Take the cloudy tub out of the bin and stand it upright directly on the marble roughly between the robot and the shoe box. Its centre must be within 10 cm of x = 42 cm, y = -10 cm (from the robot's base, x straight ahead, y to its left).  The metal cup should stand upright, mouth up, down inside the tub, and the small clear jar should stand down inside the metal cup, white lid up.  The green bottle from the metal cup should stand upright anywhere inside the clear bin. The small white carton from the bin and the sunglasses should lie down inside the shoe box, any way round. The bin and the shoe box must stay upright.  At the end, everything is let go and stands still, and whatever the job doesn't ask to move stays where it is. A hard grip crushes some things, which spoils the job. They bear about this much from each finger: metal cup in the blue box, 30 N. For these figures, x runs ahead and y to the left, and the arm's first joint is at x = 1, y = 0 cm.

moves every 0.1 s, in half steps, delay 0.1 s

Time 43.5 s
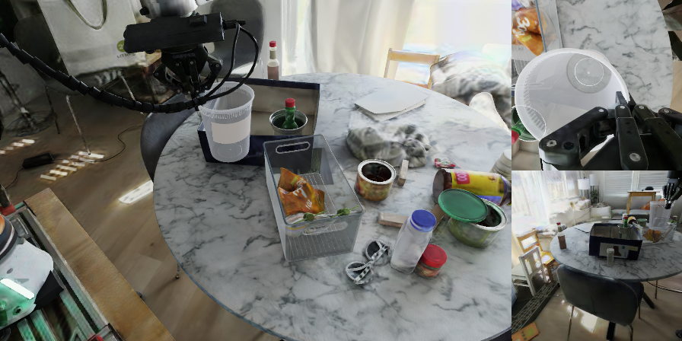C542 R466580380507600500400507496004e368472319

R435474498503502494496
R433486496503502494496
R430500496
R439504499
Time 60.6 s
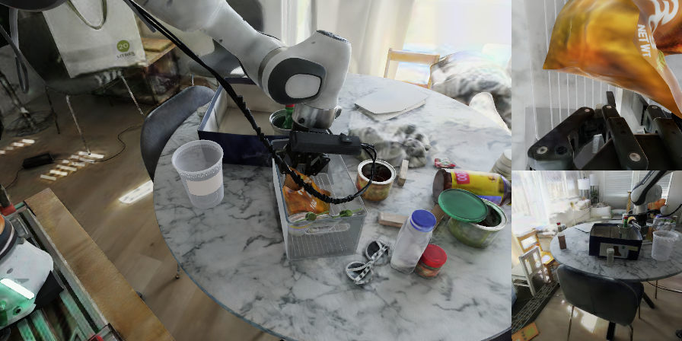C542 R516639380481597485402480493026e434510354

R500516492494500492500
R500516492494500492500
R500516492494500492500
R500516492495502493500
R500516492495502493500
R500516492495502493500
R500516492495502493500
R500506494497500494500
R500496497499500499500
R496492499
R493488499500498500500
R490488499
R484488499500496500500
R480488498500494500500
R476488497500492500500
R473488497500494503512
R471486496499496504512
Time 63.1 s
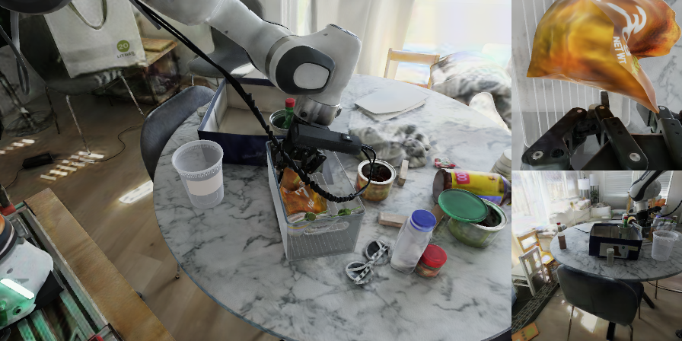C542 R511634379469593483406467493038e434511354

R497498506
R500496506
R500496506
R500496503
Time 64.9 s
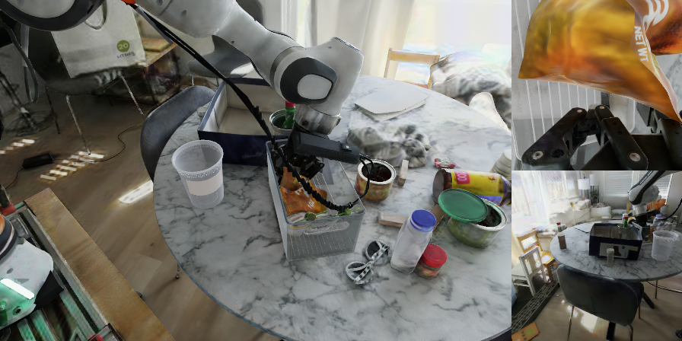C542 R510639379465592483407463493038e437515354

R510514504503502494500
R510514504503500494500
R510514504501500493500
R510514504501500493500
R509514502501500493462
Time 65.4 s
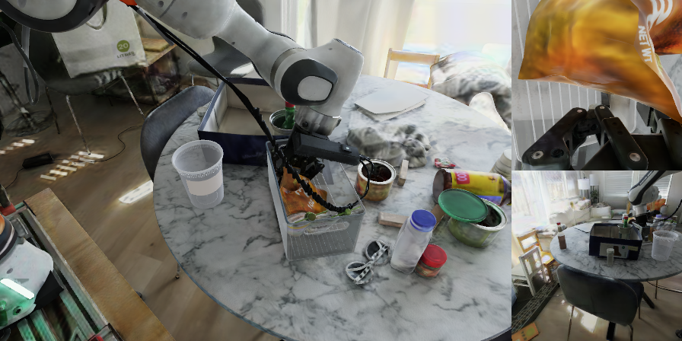C542 R510640379465592483407463493038e437516354

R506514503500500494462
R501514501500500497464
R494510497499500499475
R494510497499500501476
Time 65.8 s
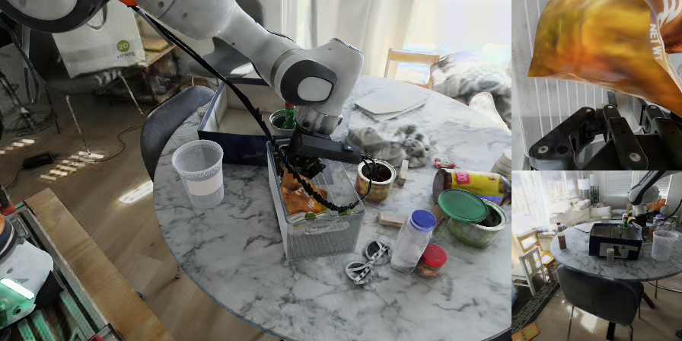C542 R512640380467593484406466493024e437516354

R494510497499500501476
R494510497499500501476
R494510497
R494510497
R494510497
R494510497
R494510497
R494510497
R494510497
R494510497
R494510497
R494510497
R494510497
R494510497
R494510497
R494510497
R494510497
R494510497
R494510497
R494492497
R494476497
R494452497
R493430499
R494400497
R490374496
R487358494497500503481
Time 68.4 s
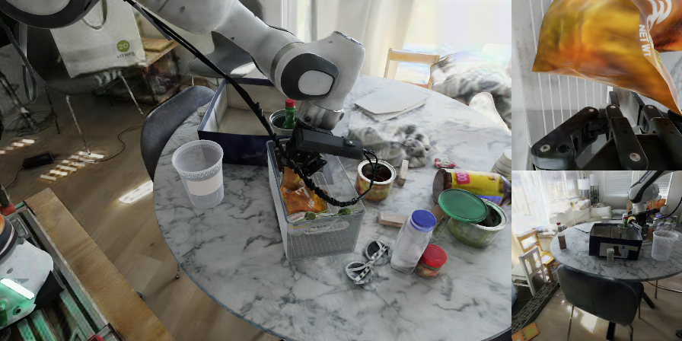C542 R513636381468594485406467493015e436514354

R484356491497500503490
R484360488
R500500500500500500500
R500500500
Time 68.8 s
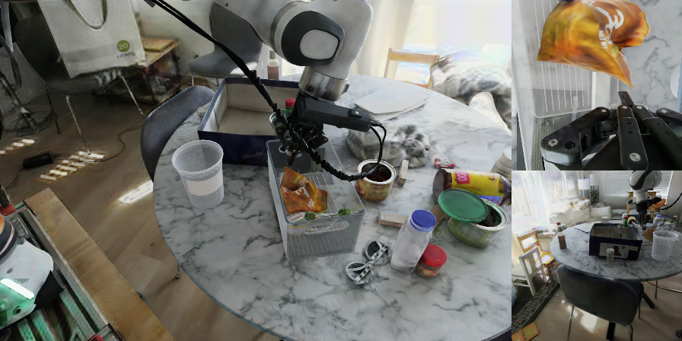C542 R513620382469594486406468492000e433507352

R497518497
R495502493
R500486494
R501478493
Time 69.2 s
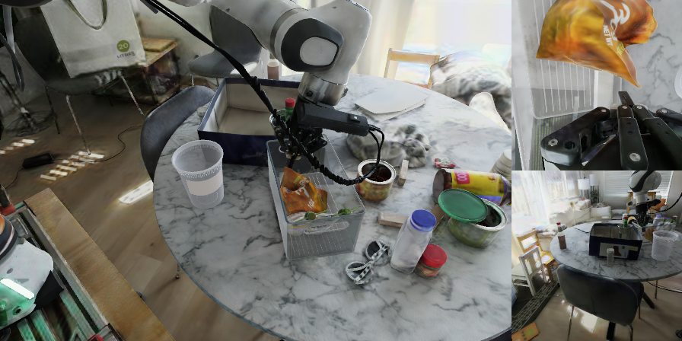C542 R513624383468594487406467492000e433508352

R501478493
R501496490498500496526
R502514486498500493526
R499536480498500490524
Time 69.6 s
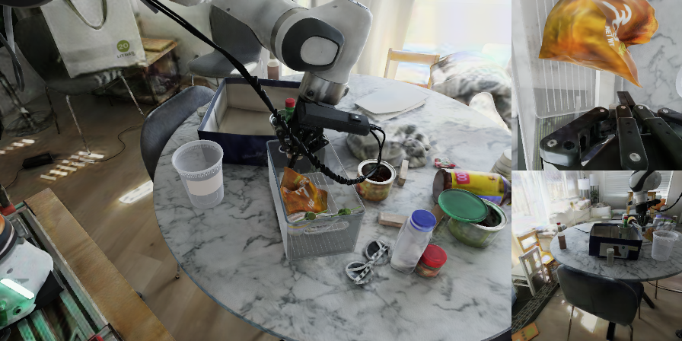C542 R514624383469594487406468492007e433508352

R495554476497502489514
R492558476497502489500
R492556476498502490500
R492546482497502492500
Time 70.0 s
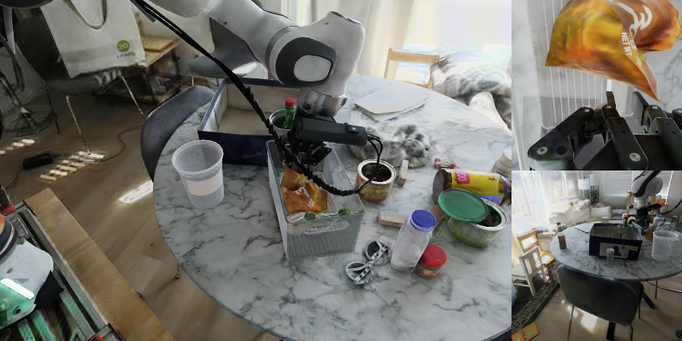C542 R515631381475596488404474492027e434508352

R492536485497502492500
R494530489497502492500
R492528490497502494500
R494518492497502492500
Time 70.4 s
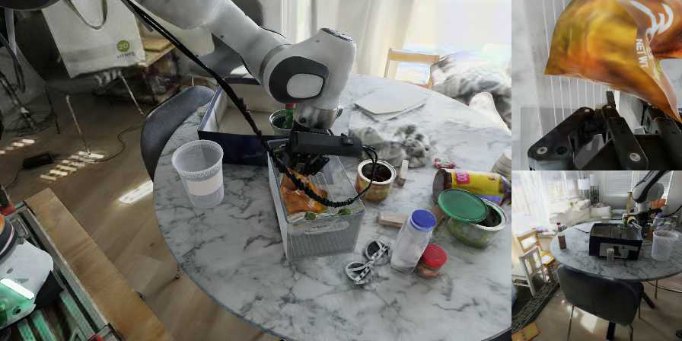C542 R515637380478597489403477492027e434509352

R495510493497500489500
R497502494497500489500
R495502493496502486500
R494502492496502486500
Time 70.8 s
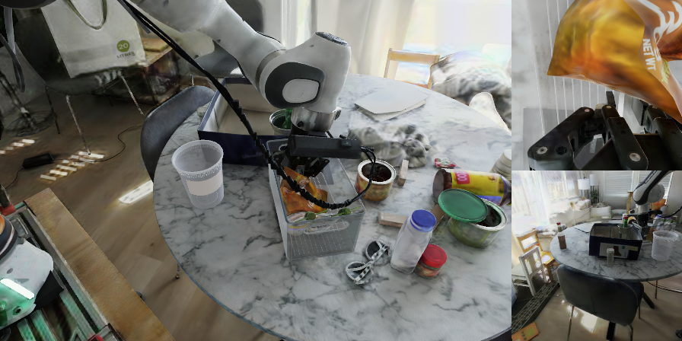C542 R516639380482598489402481492027e433508352

R493502493496502486500
R491502492495502487500
R491502492495502490500
R492502490495502490500
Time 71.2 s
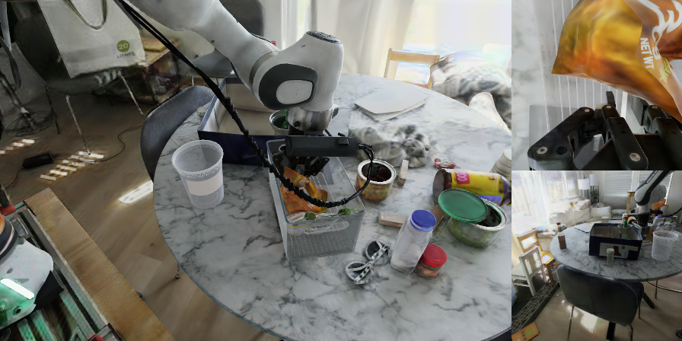C542 R517638380488599490401487492027e432506351

R494502492495502490500
R494502492495502490500
R495502490495502490500
R494502489495502490500
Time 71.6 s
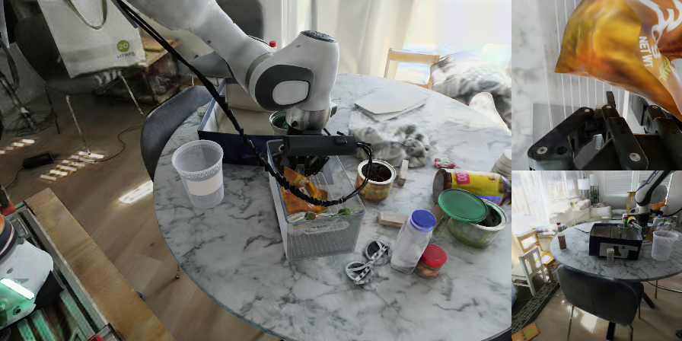C542 R517638380491599490401490492027e431505351

R494502489494502492500
R491502489494502492500
R489502488494500492500
R491502489494500492500
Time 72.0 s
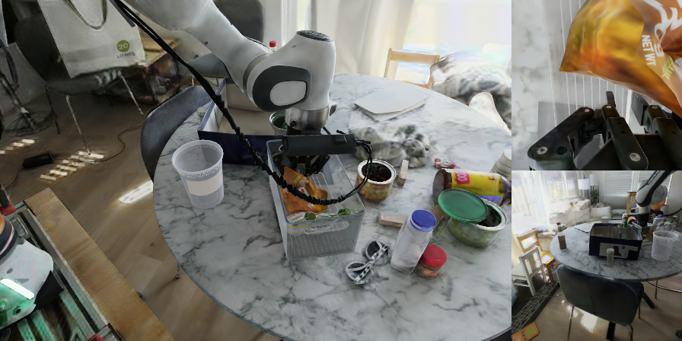C542 R518638380494599490401493492027e431505351

R492502488495502490500
R492502488495502490500
R492502488495502490500
R488492486494502500500
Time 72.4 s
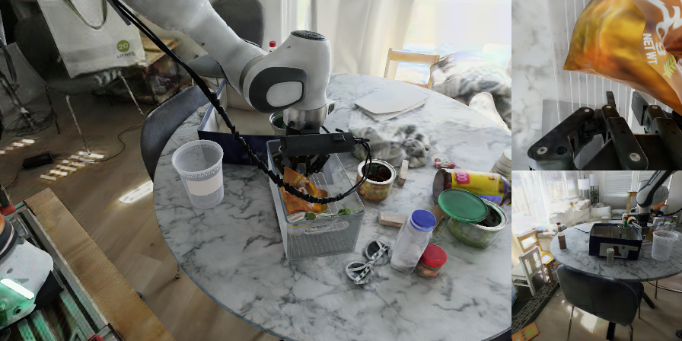C542 R519638381499600491400498491027e430504352

R485480487493502510500
R478474491495502520512
R476466497500502527512
R478470504504502528510
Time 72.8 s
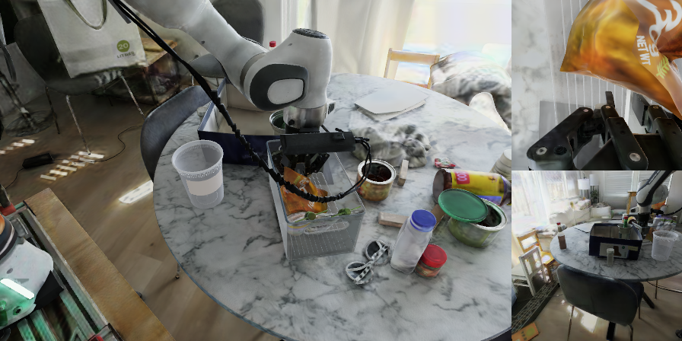C542 R518637380494599489401493492033e430504351

R479476508510502528500
R483488506508502521500
R490496505506500514500
R492502503502498510500
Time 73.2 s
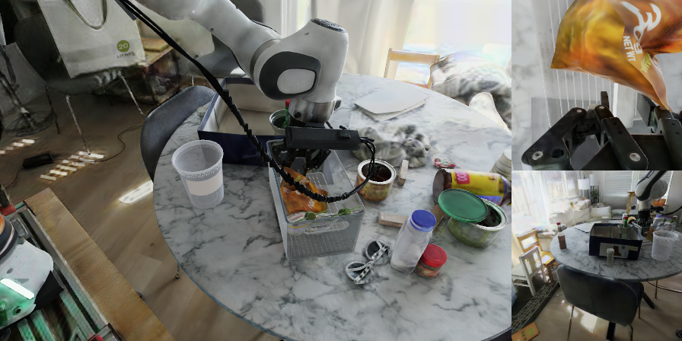C542 R516633381484599492402484493039e431504350

R492504503502498507500
R492502503502498507500
R493500502502500507500
R496498502
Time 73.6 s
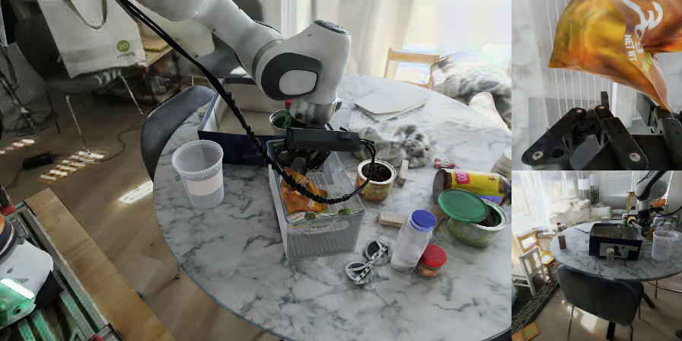C542 R515633381483598493402482493039e432505350

hold
hold
hold
hold
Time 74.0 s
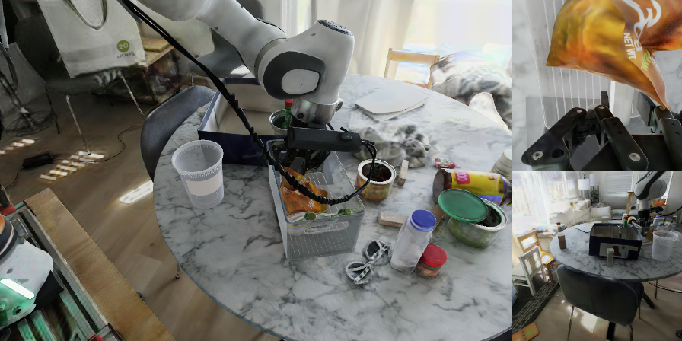C542 R515633381481598494402480493039e432505350

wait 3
R493506499497498503500
R486510498495498509500
R482516499495496512500
R485520502495496512500
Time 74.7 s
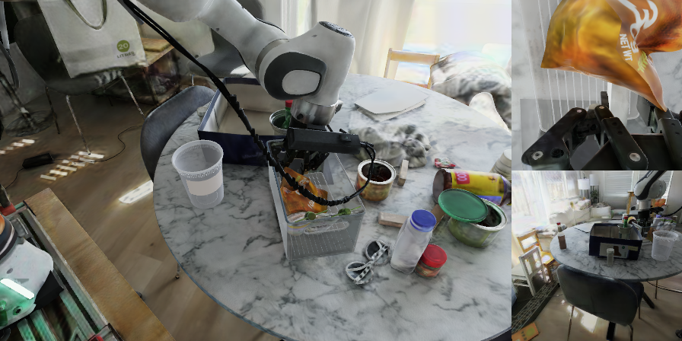C542 R513634381478597493403477493039e433506350

R492524503496498507500
R496528504
R499520504
R499518504
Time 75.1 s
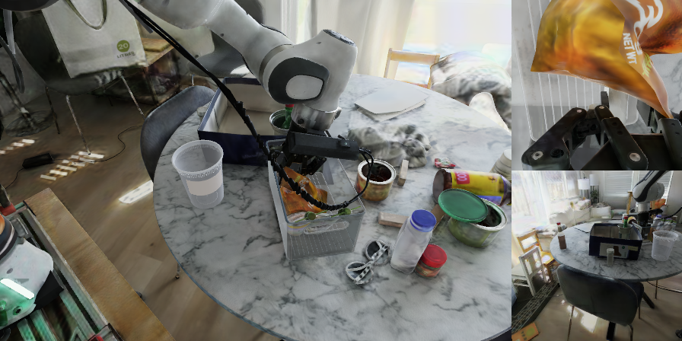C542 R512637381474596491404473492039e434509350

R500518506
R500516506
R500518506
R502520507
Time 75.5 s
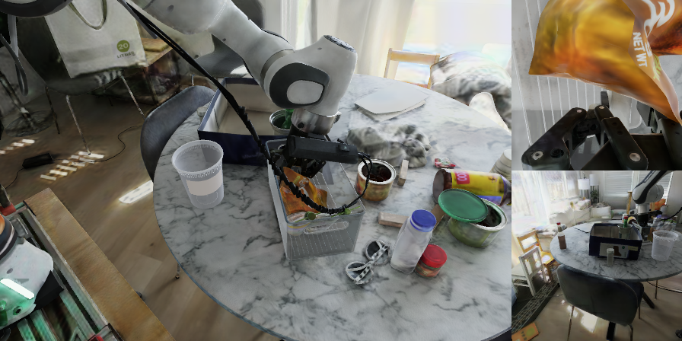C542 R512639380473596491404472492039e435510351

R503522506
R503516506
R503514506
R503514506
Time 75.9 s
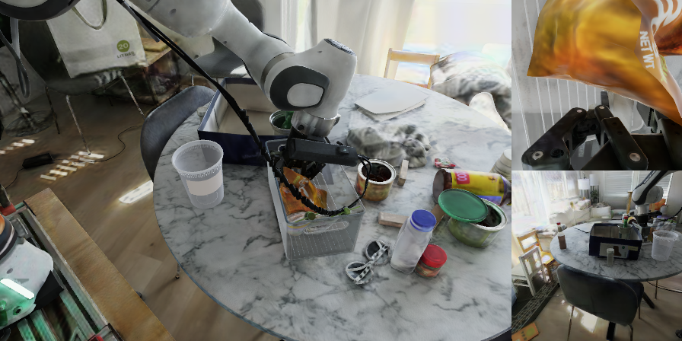C542 R511640380473596491404472492039e436511351

R503514506
R503514506500498497461
R503514506500498497461
R503514506500498497464
R500512503499500499474
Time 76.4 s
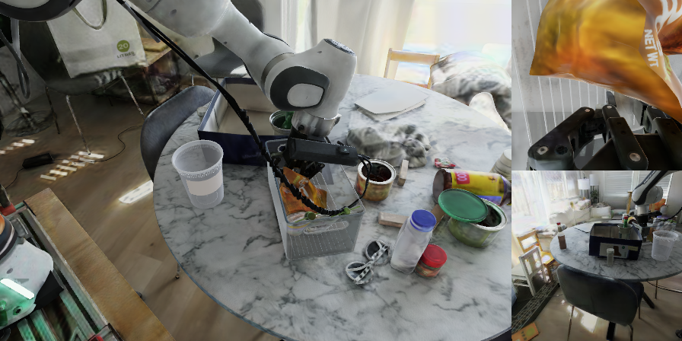C542 R512641381473596491404472492025e436511351

R500512503499500499476
R500512503499500499476
R500512503499500499476
R500512503
R500512503
R500512503
R500512503
R500512503
R500512503
R500512503
R500512503
R500512503
R500512503
R500512503
R500512503
R500512503
R500512503
R500512503
R500512503
R500512503
R503500500
R506490497
R510480492
R512470489
R511454488
R509440487
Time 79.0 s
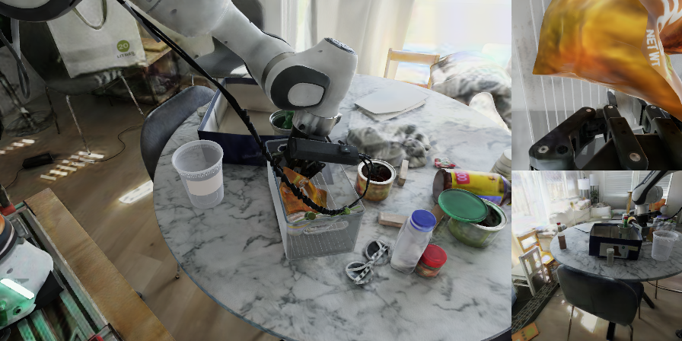C542 R513640381474596491404473492024e436511351

R502416486
R498394485
R494378486
R492370485
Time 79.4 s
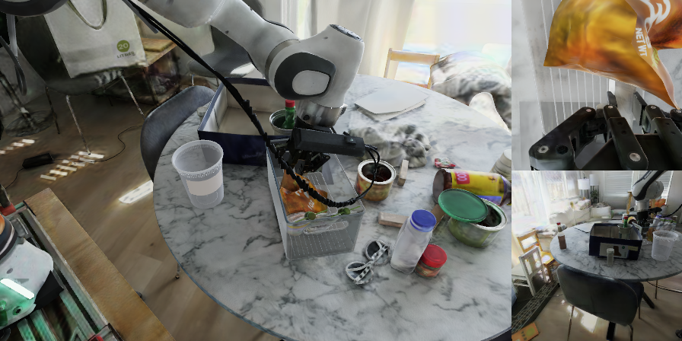C542 R515633381474596492404473493024e435509350

R488370484
R488374484
R484378488
R483380492
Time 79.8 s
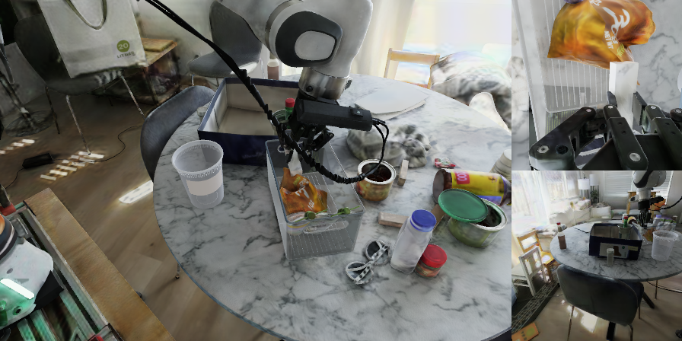C542 R515617382474596492404473492024e430503348

R471390514496500499490
R459400536496502496490
R445426558495506493490
R437448567497508492490
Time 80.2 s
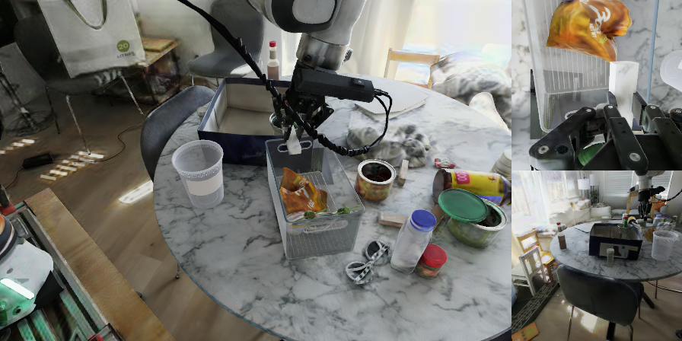C542 R514604386475597493404474491024e426498347

R430466569495510490490
R445476542497510492490
R447482541495510490490
R450482544497510489490
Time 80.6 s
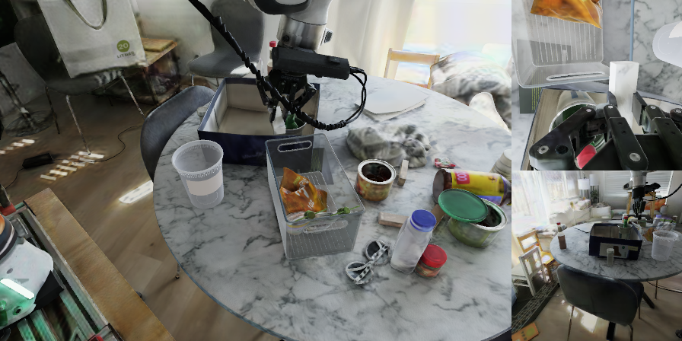C542 R506601398477597494403477493024e422495350

R445482555498512487490
R452480541498510490490
R450478544499510489490
R450478546498510487490
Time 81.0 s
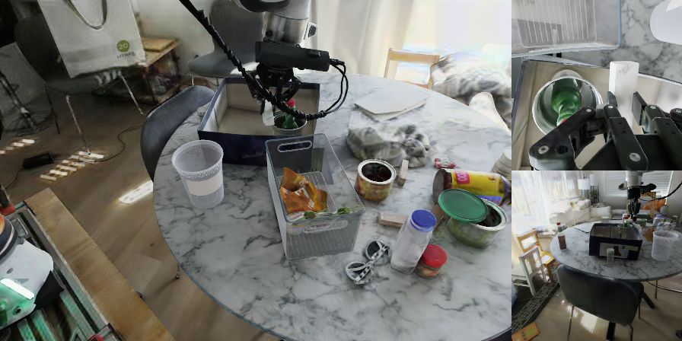C542 R500602409480598495402480496024e418493352

R443480557499512486490
R452480541499510489490
R451482542498510487490
R451482545498510487490
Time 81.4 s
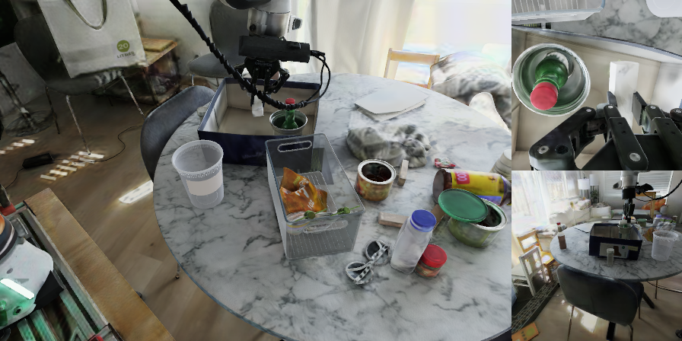C542 R495602418484599497401484499024e415492354

R447484555498512487490
R456482536497510489490
R459500533497508489490
R463518532498508487490
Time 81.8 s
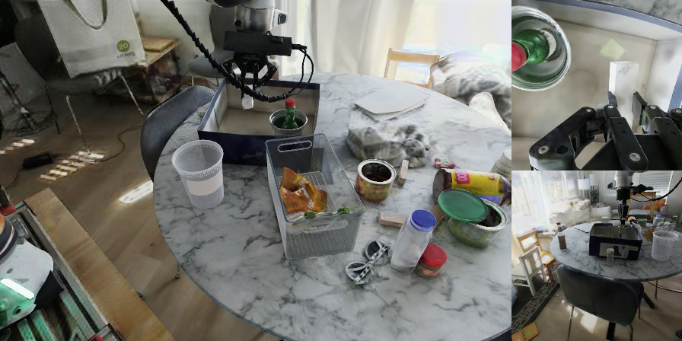C542 R488602428487599499401487502024e413491356

R471520520498508490490
R478542510497506492490
R487562502495504493490
R494550495495504493490
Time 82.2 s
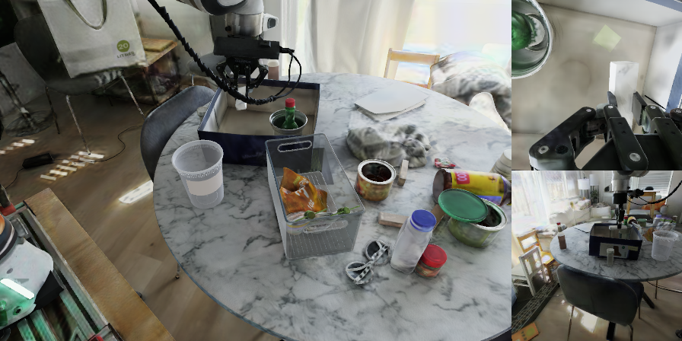C542 R484607434489599500401489504024e412492358

R497562492497504494490
R500568492497504494490
R500548492497504494490
R500556492497502494490
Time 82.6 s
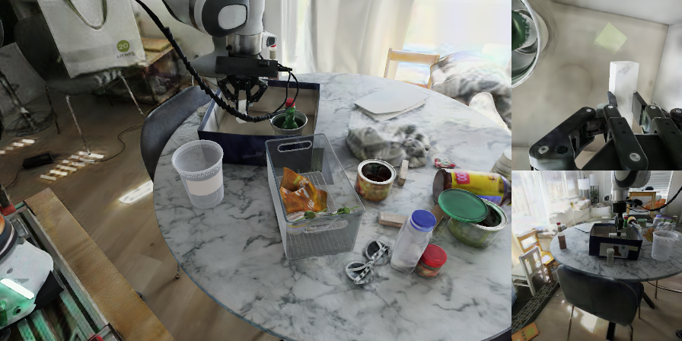C542 R484618434489599500401489504024e415495360

R500556492497502494490
R500546492497502494490
R500544492496502496490
R500538494497502494490
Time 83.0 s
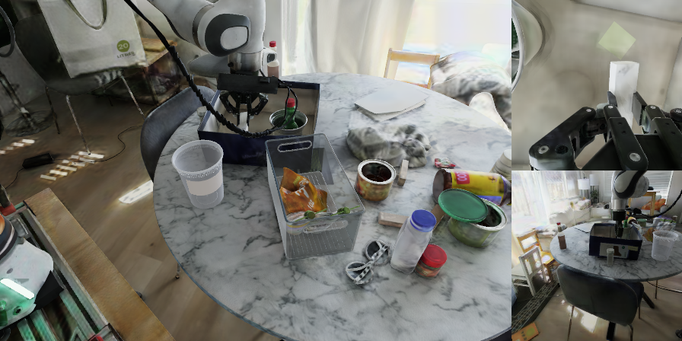C542 R484628433489599499401489505024e418499363

R500528494497502494490
R501522496497502494490
R501516496497502494490
R501512496497502494490
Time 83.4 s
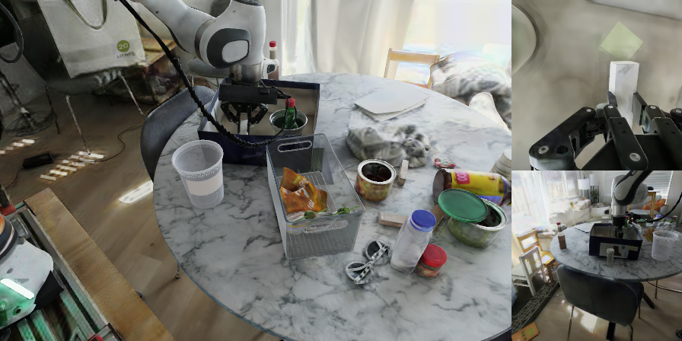C542 R483634433489599499401489505024e420502364

R501504496497502494490
R501504496497502494490
R503504497497502494490
R501508496497502494490
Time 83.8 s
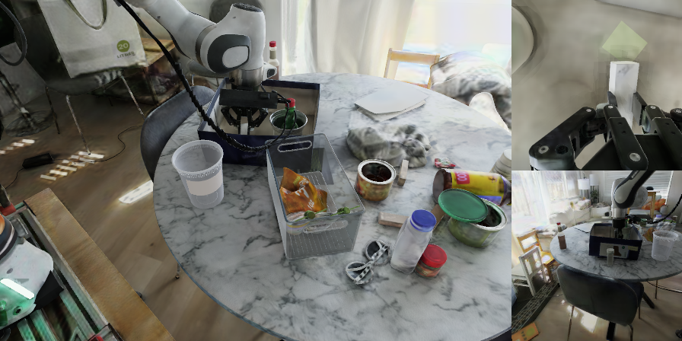C542 R484637433490599499401490505024e421503365

R501512496
R498510496497502497514
R497510494497502497511
R497510494497502497511
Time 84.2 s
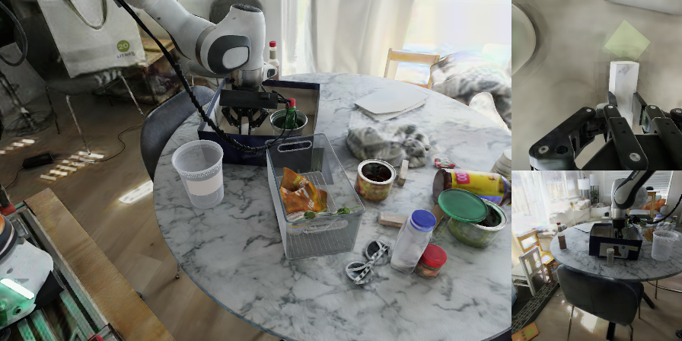C542 R484637433491600500401491505027e421503365

R497510494
R497508494
R495508493
R494508495
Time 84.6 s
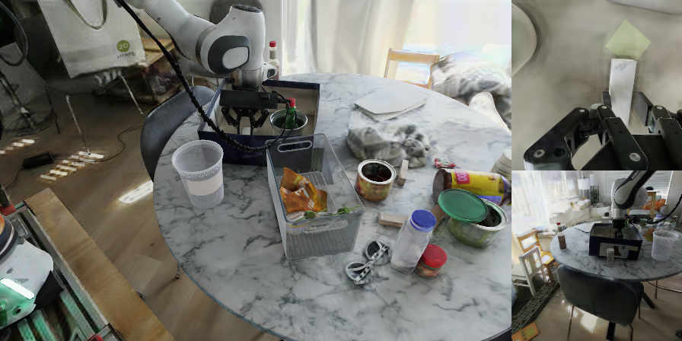C542 R484637433491600499401491505034e421504365

R494506495
R493506496
R493504496
R494504497
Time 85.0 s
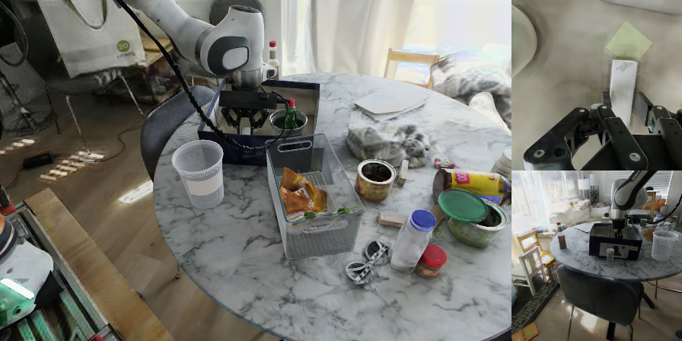C542 R484638433492600499400492506034e421504365

R494504497
R494502497
R494502497
R494502497
R494502497
R494502497
R496502496
R496502496
R496502496
R496502496
R496502496
R496502496
R496502496
R496482496
R494460497
R494416497
R496374496
R497330494
R497350494
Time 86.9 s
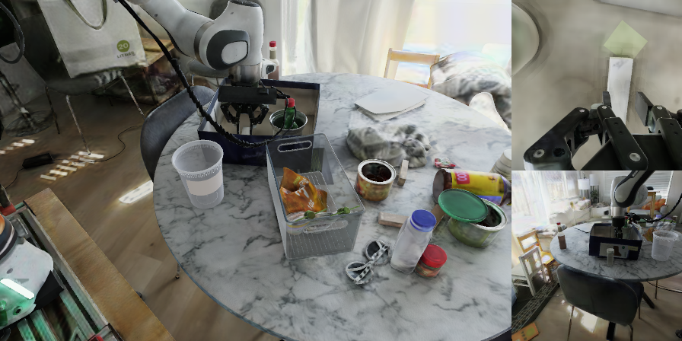C542 R484632433492600498400492506034e419501364

R497340492
R517346478500500500516
R538342464500500500516
R572350447500500497513
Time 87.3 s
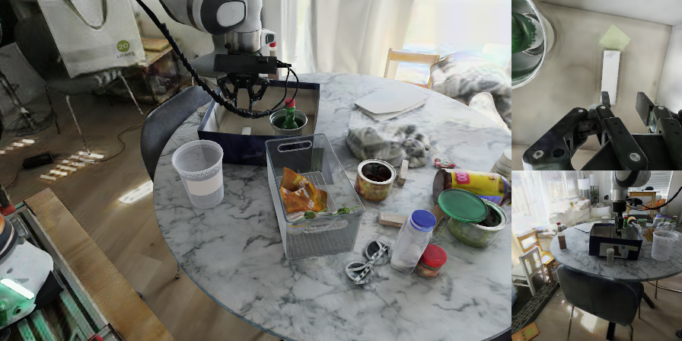C542 R486613433493600498400493506041e414494359

R596362433501500496500
R611374425501498493500
R617382422501496493500
R600402434500494494500
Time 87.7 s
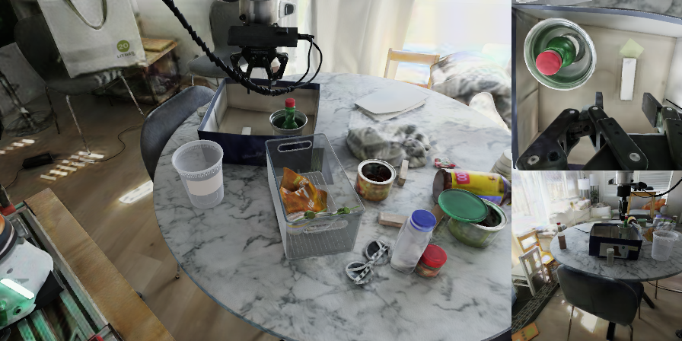C542 R499597425496600499400496508050e413491354

R577420448500494494500
R558438463500494497500
R544450472499494499500
R536458478499494499500
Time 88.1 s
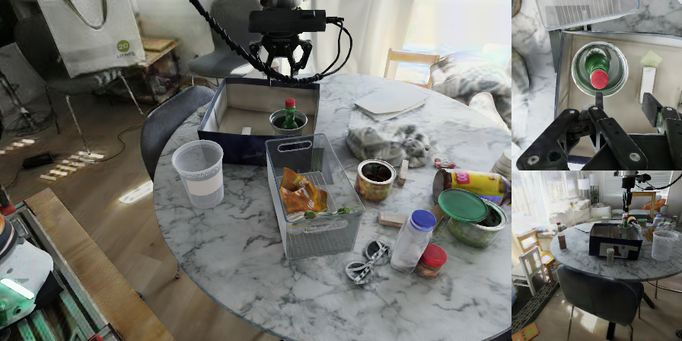C542 R511589418499600500400499509050e415491352

R529472483499494499500
R522482485500494500500
R518488486499494501500
R519490488500494500500
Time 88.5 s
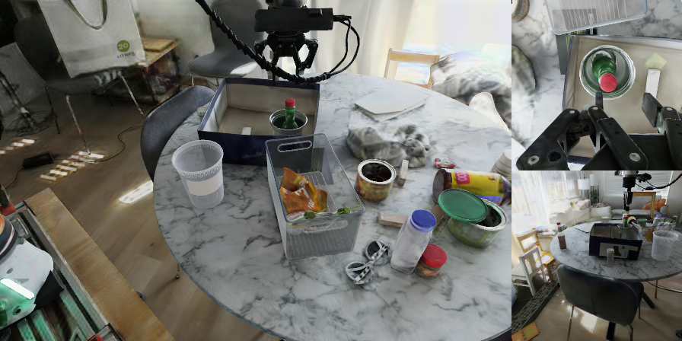C542 R513589416500600500400500508050e416492352

R519490491500494500500
R519488491501494499500
R521484492501494499500
R519478493501494499500
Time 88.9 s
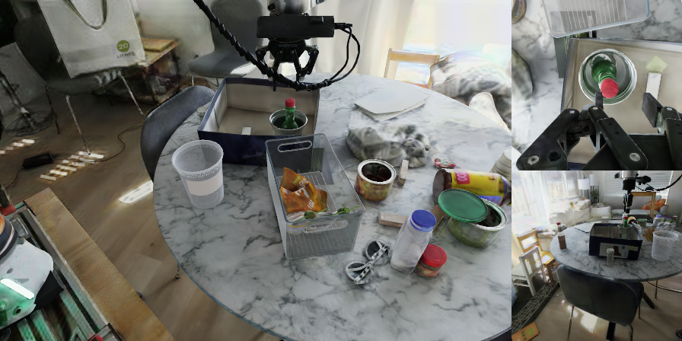C542 R513592415498600499400498508050e418493352

R519474493501494496500
R520472496501494496500
R518470495501494496500
R518470495503494497500
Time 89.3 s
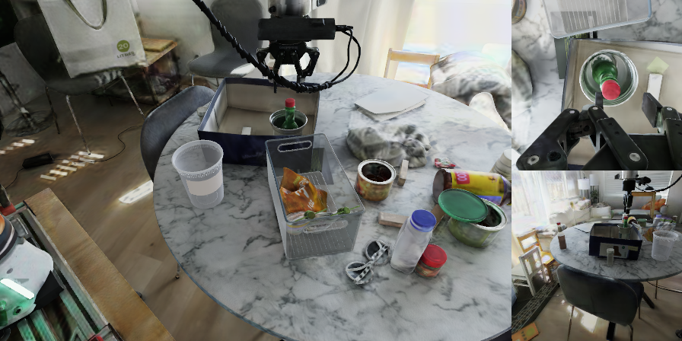C542 R514592415499600499400499507050e418493352

R514474494
R508482494
R498488496
R491494498
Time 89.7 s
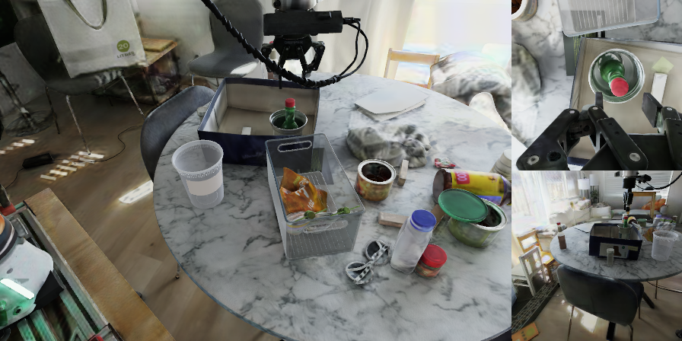C542 R517589415501600500400501505050e418493352

R490496499
R490498499
R492496500
R493498502
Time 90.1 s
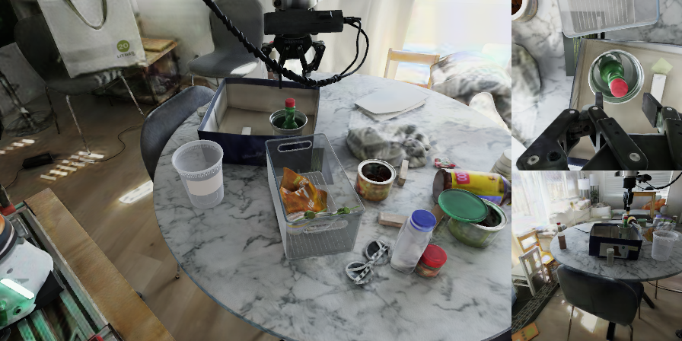C542 R517589414500600500400500505050e418493351

R493498502
R496500502
hold
hold
